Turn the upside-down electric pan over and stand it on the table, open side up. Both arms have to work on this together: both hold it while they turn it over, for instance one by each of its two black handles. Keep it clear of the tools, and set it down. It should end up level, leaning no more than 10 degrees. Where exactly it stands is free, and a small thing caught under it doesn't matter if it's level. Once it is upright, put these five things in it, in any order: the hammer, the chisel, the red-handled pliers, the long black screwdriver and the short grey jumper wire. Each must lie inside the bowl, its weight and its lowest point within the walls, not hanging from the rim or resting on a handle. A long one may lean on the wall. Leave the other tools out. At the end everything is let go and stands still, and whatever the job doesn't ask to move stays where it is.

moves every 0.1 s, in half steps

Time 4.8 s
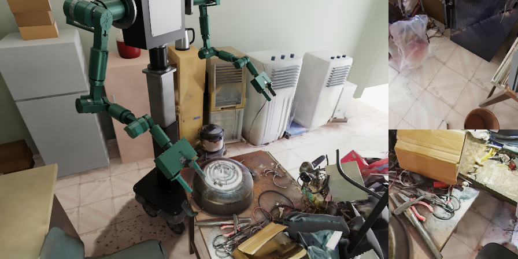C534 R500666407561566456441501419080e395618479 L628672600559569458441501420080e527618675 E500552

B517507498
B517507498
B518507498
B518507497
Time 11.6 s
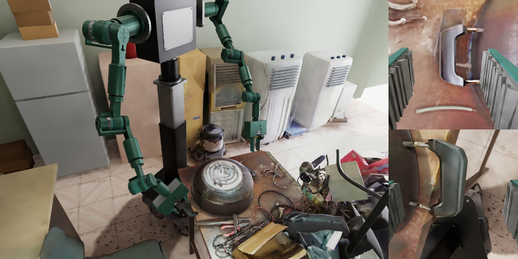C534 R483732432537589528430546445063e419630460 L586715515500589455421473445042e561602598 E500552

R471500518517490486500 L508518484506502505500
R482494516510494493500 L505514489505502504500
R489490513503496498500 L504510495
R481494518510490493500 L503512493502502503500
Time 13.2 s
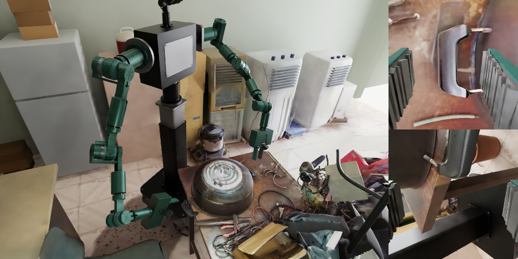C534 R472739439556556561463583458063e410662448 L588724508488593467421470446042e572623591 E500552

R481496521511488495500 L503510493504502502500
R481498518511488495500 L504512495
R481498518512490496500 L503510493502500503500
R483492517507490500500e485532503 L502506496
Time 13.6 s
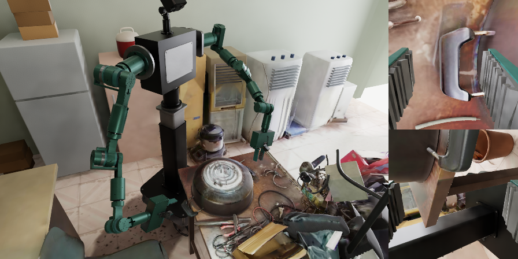C534 R471741440557549566469587462063e410669446 L589726507486594469421470446042e574627590 E500552

R484494516506490498500 L502508496
R482494516510492497500 L502506496501502502500
R482496516510492497500e481548504 L502508496504502502500
R482496516509492496500e481550504 L501508494
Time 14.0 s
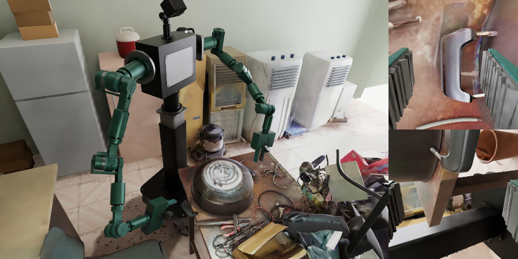C534 R471742440560543568473590467063e410674445 L589727507484594471421470446042e575630589 E500552

R482496516509492499500 L501508494501500502500
R482496516509490499500 L504506495501502502500e489536495
R482494516510490497500 L500506497e494534495
R480498514510490497500 L499508496502502503500
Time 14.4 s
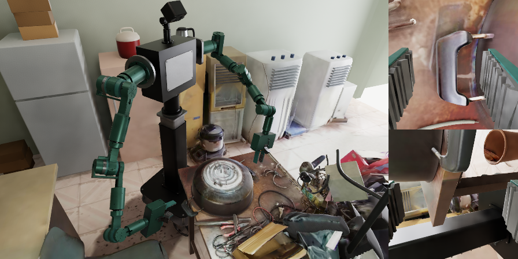C534 R470744439562536570477593472063e410679443 L589728505483594471421470447042e575634588 E500552

R480492514508490497500e485540503 L498504494
R482498516508490497500 L500510497
R479498515510490497500 L502508496501500502500
R480492517510490500500e480542510 L502504499
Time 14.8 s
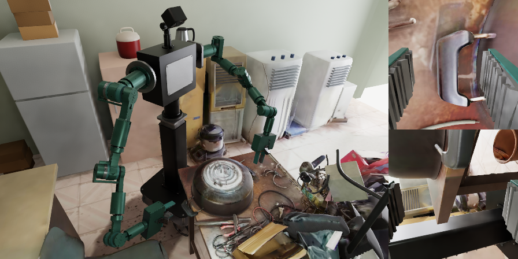C534 R470745439563530572481595477063e411684441 L589729505482594473421469447042e576638587 E500552

R483494514503490500500 L502504499
R481492518501490502500 L504500499e475514489
R480488517502490503500 Le462516485
R482484516503490505500e484512512
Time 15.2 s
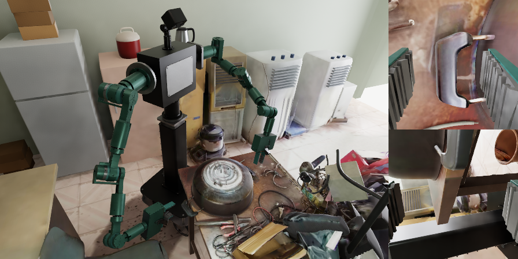C534 R469745439563529572481596478063e410686441 L589729505481594473421469446042e576638587 E500552

R483486517502490503500e482520516
R491496511498492501500 L506502498e464516484
R493494505 Le457514481
R497490502e492508506 L503496498
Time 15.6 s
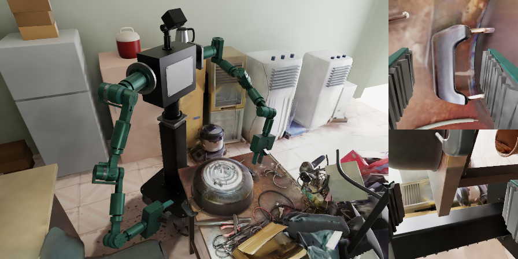C534 R467744441560530574481595477063e409686442 L589729505482594473421469447042e576639587 E500552

R498496501e493514507 L510494497
R498504501 Le516486501
L493502500e520480503
R500494500e493508505 L498494501
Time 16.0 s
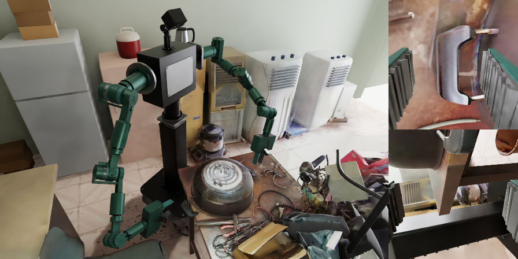C534 R467744441559530575481595477063e409686442 L587730506480595474421469448042e576638587 E500552

Re492512506 L510492493
R500506500 L523492491e477514492
L535486487496490498500e477512492
L525488490496494498500e485490489
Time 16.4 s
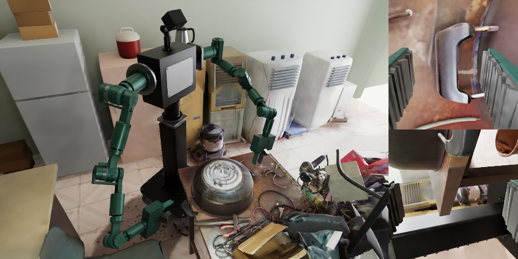C534 R467744441560530575481595477063e408688442 L588729505481594473421469447042e576640587 E500552

L519492496
L505500504
hold
hold
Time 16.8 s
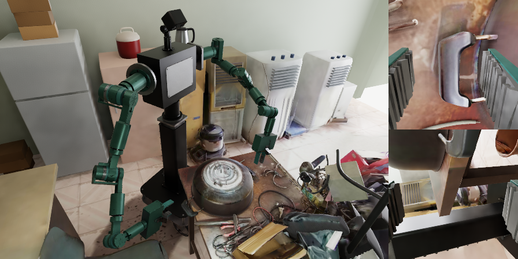C534 R467743441560530575481595477063e408688442 L590728505481594473422469446042e577638587 E500552

hold
hold
hold
hold
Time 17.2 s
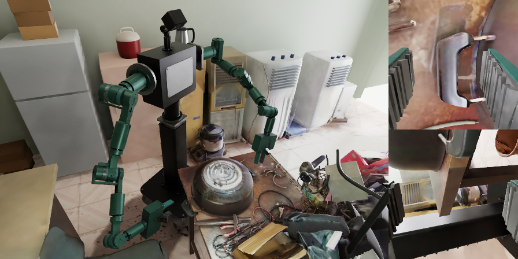C534 R467743441560530575481595477063e408688442 L590728504481594472421469447042e576638587 E500552

hold
L504504502502498499500e498502501
L514512510502494499500e498508501
L527522520503490500500e499516506
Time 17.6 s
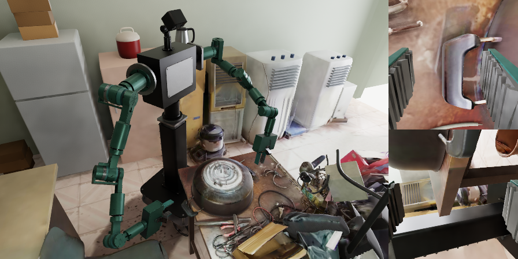C534 R467743441560530575481595477063e408688442 L592730506483595473423470445042e576639587 E500552

L537528528504486499500e499522508
L548534532505484497500e497528510
L554534535504482495500e494532512
L554532535502482496500e490536514
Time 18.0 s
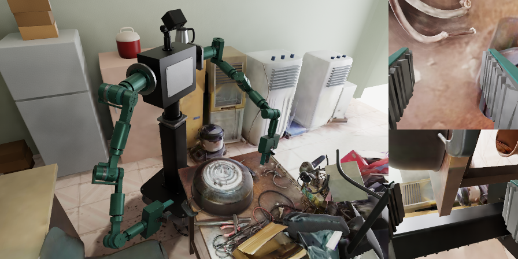C534 R467744441560529575481596477063e408687442 L603737513489596474429474435042e576646590 E500552

Re496504505 L552526532501482494500e492536516
Re496508505 L549520527500484493500e488542518
Re495508503 L534514517497490492500e493544525
L520512508494494492500e493546527
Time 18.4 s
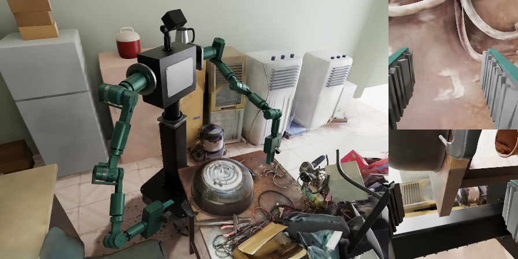C534 R468743440560530574481595477063e408688442 L613740518497596472435476428042e573654594 E500552

L502510499494498495500e490546527
L483506490492502496500e487540524
L467502484492506496500e483542524
L448506483493510497500e484536522
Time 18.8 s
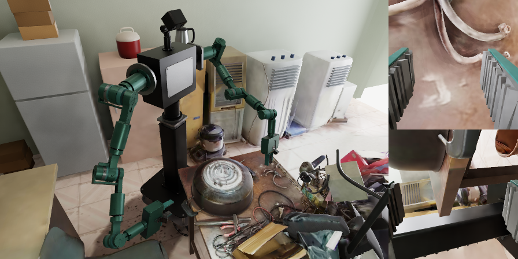C534 R468743441560530574481595477063e408688442 L610740515500594466433474430042e571661598 E500552

L433508482494514499500e482534520
L423508481496516501500e483528517
L418510485495516503500e484526516
L421512490498514504500e486522515
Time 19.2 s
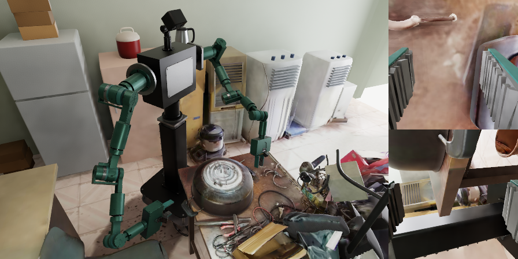C534 R468743441560530574481595477063e408688442 L592741511494592462425471440042e567668603 E500552

L430512496501512504500e488518511
L444510498500510503500e490514510
L467506499498506501500e493512507
L488504501e498506504
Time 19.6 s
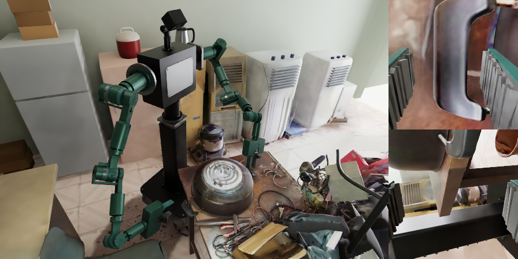C534 R468743441560530574481595477063e408688442 L582743510490592462422469445042e565671604 E500552

hold
hold
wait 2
L500506497
L500510497
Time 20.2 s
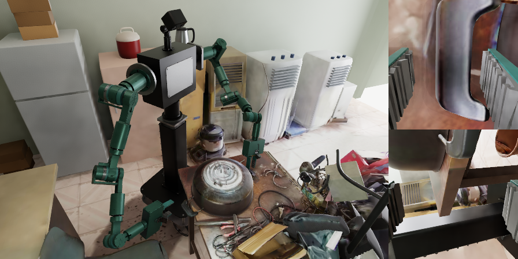C534 R468743441560530574481595477063e408688442 L582744511490592463423469445042e565671604 E500552

L500510497
L499508496
L498508497
L498508497
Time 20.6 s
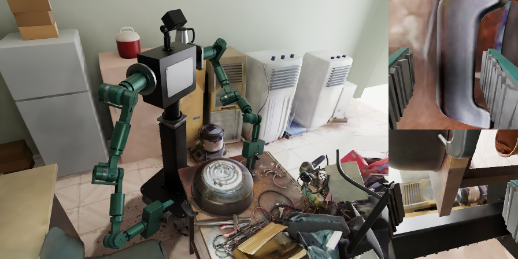C534 R468743441560530574481595477063e408688442 L582746510490592463423469444042e564670603 E500552

L499508496e510492497
L499508496e512492499
L502508499
L502508499
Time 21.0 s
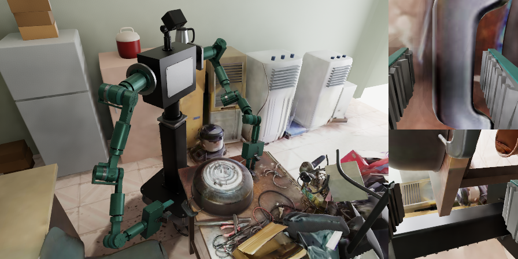C534 R468743441560530574481595477063e408688442 L581747509490592463423469445042e565669603 E500552

L500508497
L499508496
L499508496
L500506497
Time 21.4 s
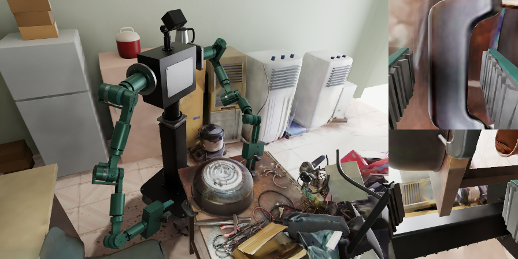C534 R468743441560530575481595477063e408688442 L582747508490592462423469445042e565668603 E500552

L500500500
L500500500
L503508508
L502494503
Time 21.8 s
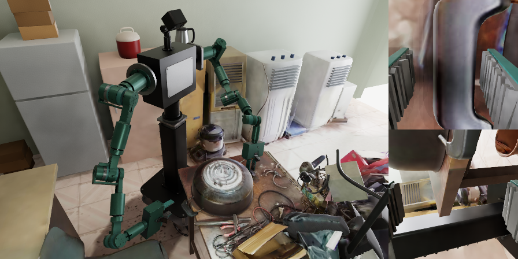C534 R468743441559530575481595477063e409688442 L582747509490592462422469445042e565668603 E500552

hold
hold
hold
L499504498500500500460
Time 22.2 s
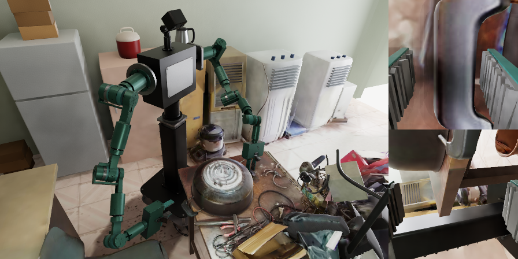C534 R468743441559530575481595477063e409688442 L581747509490592462423469445037e565669603 E500552

L498506497500500500460
L499504498500500500468
L502502499500500500472
L496494508500498500472
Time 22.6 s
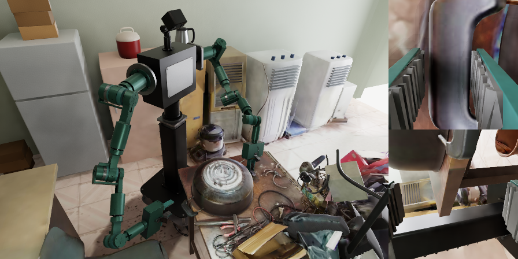C534 R468743441560530575481595477063e408688442 L581747509490592462423468444028e565669603 E500552

L490486514502498499472
L490484517
L493486510500498500490
R501500502 L489494513e513516525
